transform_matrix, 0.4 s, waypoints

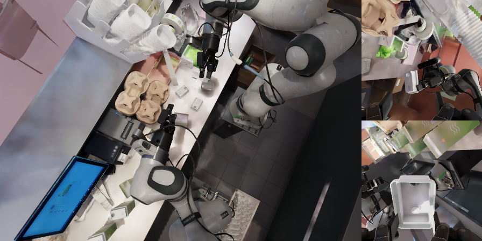R 256 -244 345, -31 91 -27, -51 -40 -76, 53. L 300 -27 414, 18 -93 -32, 30 -26 92, 66. Camera 185 125 1210, 8 -16 -98, -88 -47 0
right matrix: 0.803 -0.512 -0.306 0.256 0.094 -0.398 0.913 -0.244 -0.589 -0.761 -0.271 0.345; gripper: 0.053
left matrix: 0.937 0.302 0.177 0.300 0.260 -0.259 -0.930 -0.027 -0.235 0.917 -0.321 0.414; gripper: 0.066

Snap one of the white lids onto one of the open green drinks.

right matrix: 0.799 -0.514 -0.313 0.253 0.246 -0.196 0.949 -0.206 -0.549 -0.835 -0.030 0.391; gripper: 0.013
left matrix: 0.914 0.398 0.083 0.286 0.137 -0.108 -0.985 -0.084 -0.383 0.911 -0.153 0.402; gripper: 0.067
